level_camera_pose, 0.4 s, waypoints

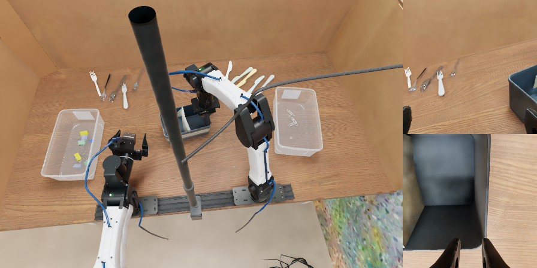R 2 824 520, 3 100 0, 97 -3 25, 20. L -282 784 405, 5 12 99, 98 19 -7, 93. Camera 965, -2 89 46, 100 2 0
R500706380503600500597497525020 L430696351505512599598519493093

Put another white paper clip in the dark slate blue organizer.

R540702385500600502596499529019 L430696351505512599598520493093
